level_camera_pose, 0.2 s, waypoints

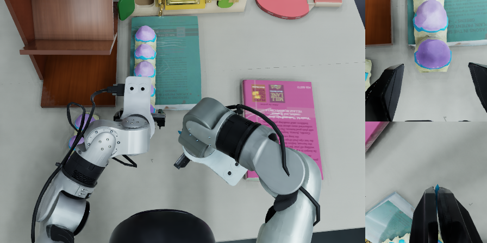R 77 762 292, 14 97 21, -61 25 -75, 3. L -47 767 379, 3 77 64, 100 0 -4, 65. Camera 854, 4 91 42, 100 -5 0
R519690323514597521439525425003 L488692345503577564600500496065

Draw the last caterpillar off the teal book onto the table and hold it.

R519691323514597521439525425000 L488695346502577564600500496066
